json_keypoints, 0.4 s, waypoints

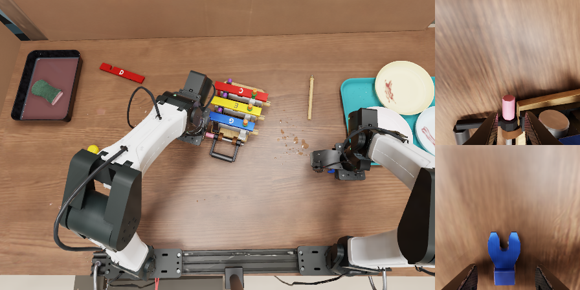R 247 -310 14, 0 -11 -99, 100 -5 1, 43. L 362 105 73, 22 -8 -97, 92 -32 23, 21. Camera 63 38 795, 33 2 -95, -2 -100 -3
{"right": {"points": [247.2, -297.2, 133.2, 216.0, -308.6, 13.6, 278.8, -312.0, 14.1]}, "left": {"points": [336.3, 114.4, 189.7, 380.9, 98.6, 77.6, 343.6, 111.4, 68.3]}}

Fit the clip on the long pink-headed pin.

{"right": {"points": [247.2, -296.4, 140.2, 237.2, -309.7, 20.9, 257.1, -310.8, 21.1]}, "left": {"points": [336.3, 114.4, 189.8, 380.9, 98.5, 77.7, 343.6, 111.4, 68.3]}}
